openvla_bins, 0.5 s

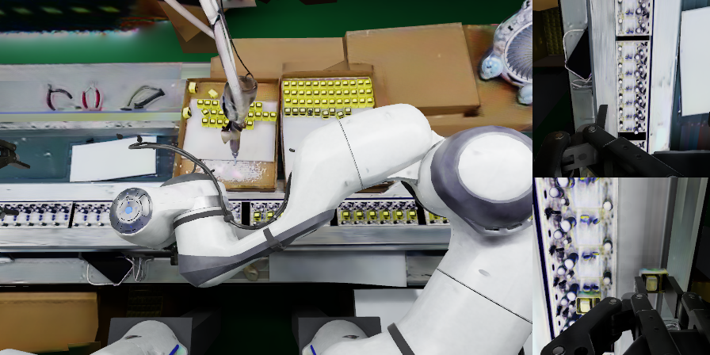R -200 156 750, -1 31 95, 4 95 -31, 24. L -484 25 582, 0 30 95, 0 -95 30, 88. Camera 762, -1 -29 -96

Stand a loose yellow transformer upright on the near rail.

128 129 130 128 127 127 1 128 128 128 128 128 128 255
